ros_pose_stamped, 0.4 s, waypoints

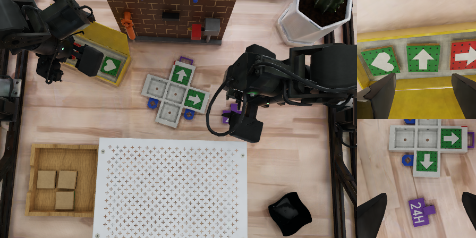R 18 -125 152, 5 43 -90, 98 -21 -5, 75. L 143 247 75, 20 -13 -97, 45 89 -3, 53. Camera -116 -12 742, 14 0 -99, 3 -100 0
right_pose: {position: {x: 0.0182, y: -0.1246, z: 0.1523}, orientation: {x: -0.763, y: -0.607, z: -0.156, w: 0.158}}
right_gripper: {position: 0.0748}
left_pose: {position: {x: 0.1428, y: 0.2470, z: 0.0748}, orientation: {x: 0.230, y: 0.966, z: -0.041, w: 0.111}}
left_gripper: {position: 0.0530}

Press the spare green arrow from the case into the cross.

right_pose: {position: {x: 0.0182, y: -0.1257, z: 0.1518}, orientation: {x: -0.763, y: -0.608, z: -0.155, w: 0.157}}
right_gripper: {position: 0.0762}
left_pose: {position: {x: 0.1533, y: 0.2414, z: 0.0225}, orientation: {x: 0.231, y: 0.968, z: -0.025, w: 0.099}}
left_gripper: {position: 0.0533}
